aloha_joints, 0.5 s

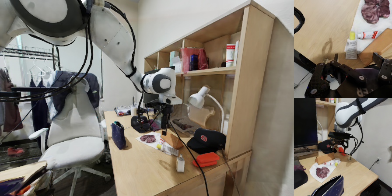R joints -8 35 11 -91 -9 126 60, 697 13 123, 1 -2 -100, 79 61 -1, 88. Camera 292 -400 394, 54 83 -14, 84 -55 3
[-0.132, 0.609, 0.191, -1.588, -0.160, 2.198, 1.055, 1.00]

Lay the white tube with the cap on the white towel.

[-0.155, 0.534, 0.208, -1.658, -0.122, 2.181, 1.035, 1.00]
